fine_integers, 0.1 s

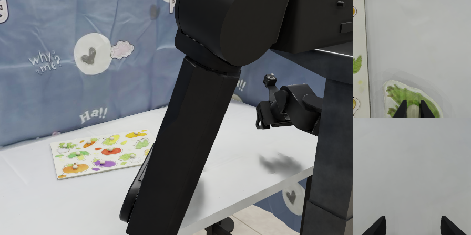R 260 -214 81, 66 -24 -71, -34 -94 0, 47. L 390 -16 43, 62 -35 -70, -46 -89 4, 12. Camera -411 609 510, 74 -56 -37, -60 -80 0
25977,-21391,8111,27478,-4732,11351,4683,38995,-1622,4328,26464,-6178,10906,1181

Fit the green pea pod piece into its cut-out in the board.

25984,-21386,8109,27456,-4722,11356,4796,41145,-278,5479,25505,-8043,10996,431
